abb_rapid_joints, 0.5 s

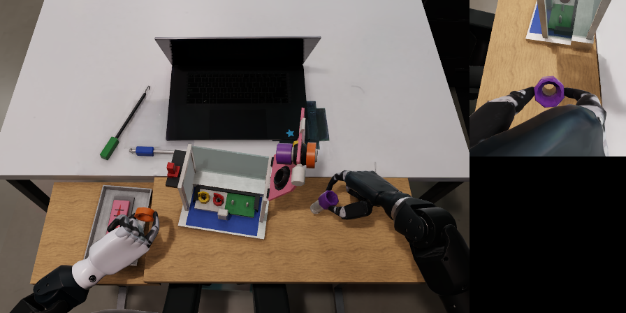R joints -35 -43 24 -2 -16 15 44, 458 -194 101, -12 61 -78, 99 13 -5, 34, tips 10 90 163, 11 145 178, -5 101 117, -19 108 113, -38 117 110. L joints -4 43 -25 -12 112 2 31, 387 197 96, 93 -10 -34, 3 -93 36, 40, tips 10 98 159, 11 161 162, 26 112 111, 34 109 111, 57 108 108. Camera 133 -19 880, 47 4 -88, 9 -100 0
T_ROB_R: MoveAbsJ [-35.4,-42.8,24.1,-1.9,-16.0,15.2,43.6], vmax, fine, tool0;
T_ROB_R: g_MoveTo 33.7;
T_ROB_R: Set_thumb [10.4,90.1,163.1];
T_ROB_R: Set_index [10.8,145.5,177.9];
T_ROB_R: Set_middle [-4.9,100.6,117.4];
T_ROB_R: Set_ring [-19.4,108.5,113.2];
T_ROB_R: Set_little [-38.3,117.2,110.4];
T_ROB_L: MoveAbsJ [-4.1,43.1,-25.3,-11.7,111.9,2.1,31.3], vmax, fine, tool0;
T_ROB_L: g_MoveTo 39.6;
T_ROB_L: Set_thumb [10.1,98.4,159.0];
T_ROB_L: Set_index [11.1,161.0,162.2];
T_ROB_L: Set_middle [25.8,112.1,110.9];
T_ROB_L: Set_ring [34.2,109.0,110.9];
T_ROB_L: Set_little [57.4,107.9,107.6];

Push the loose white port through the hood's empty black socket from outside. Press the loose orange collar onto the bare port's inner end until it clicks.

T_ROB_R: MoveAbsJ [-30.9,-36.6,14.9,5.5,-4.1,14.7,42.7], vmax, fine, tool0;
T_ROB_R: g_MoveTo 0.0;
T_ROB_R: Set_thumb [10.4,90.0,163.2];
T_ROB_L: MoveAbsJ [-10.8,38.6,-19.5,-12.1,92.2,-1.9,21.6], vmax, fine, tool0;
T_ROB_L: g_MoveTo 0.0;
T_ROB_L: Set_index [11.1,160.8,162.2];
